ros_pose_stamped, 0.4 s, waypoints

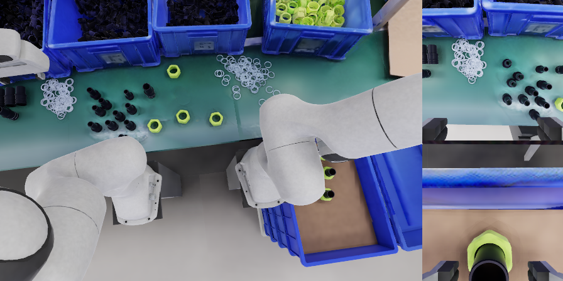R 22 -526 -54, 0 0 -100, 0 -100 0, 62. L 279 424 303, 0 0 -100, 2 -100 0, 78. Camera -81 -36 865, 22 -3 -97, -12 -99 0
right_pose: {position: {x: 0.0222, y: -0.5258, z: -0.0540}, orientation: {x: -1.000, y: -0.002, z: 0.001, w: 0.001}}
right_gripper: {position: 0.0616}
left_pose: {position: {x: 0.2790, y: 0.4240, z: 0.3033}, orientation: {x: -1.000, y: -0.012, z: 0.001, w: 0.002}}
left_gripper: {position: 0.0780}

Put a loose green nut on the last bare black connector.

right_pose: {position: {x: 0.0301, y: -0.5239, z: 0.0189}, orientation: {x: -1.000, y: -0.003, z: 0.001, w: 0.001}}
right_gripper: {position: 0.0745}
left_pose: {position: {x: 0.2791, y: 0.4241, z: 0.3030}, orientation: {x: -1.000, y: -0.012, z: 0.001, w: 0.002}}
